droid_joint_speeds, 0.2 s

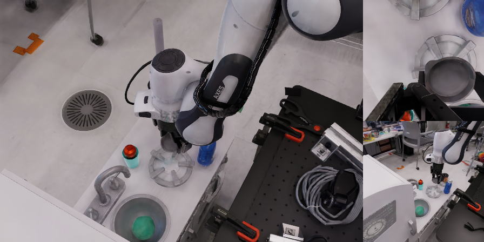R joints -15 60 9 -106 -30 163 -55, 570 -21 110, 0 0 -100, -96 28 1, 64. Camera 270 412 1059, 28 -45 -85, -85 -53 0

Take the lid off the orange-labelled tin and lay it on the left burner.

[0.14, 0.29, -0.07, 0.22, 0.02, 0.09, 0.06, 0.72]
